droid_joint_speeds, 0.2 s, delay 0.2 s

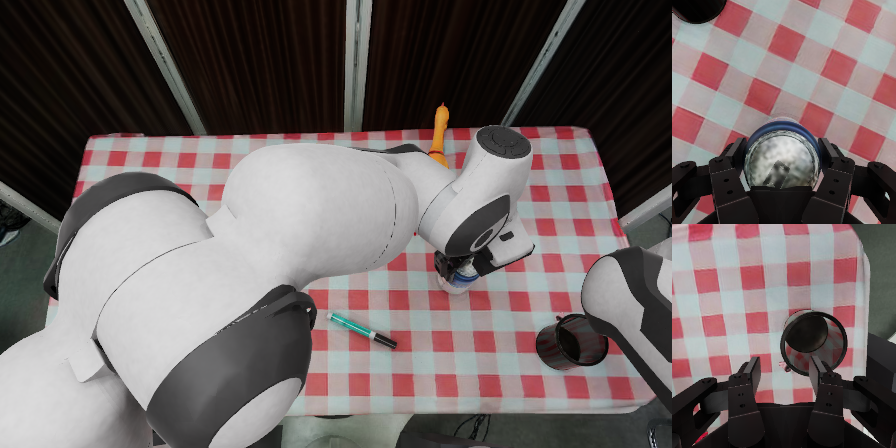R joints -15 -28 -16 -165 -11 138 25, 292 -413 178, 0 0 -100, -100 1 0, 44. L joints -29 29 -20 -113 -4 135 64, 373 -219 93, -20 -9 -98, -45 89 1, 62. Camera 108 -2 899, 39 3 -92, 5 -100 -1

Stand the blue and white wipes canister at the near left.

[0.00, 0.00, 0.00, 0.00, 0.00, 0.00, 0.00, 0.49, 0.20, -0.54, -0.07, -0.40, -0.19, -0.15, 0.21, 0.75]
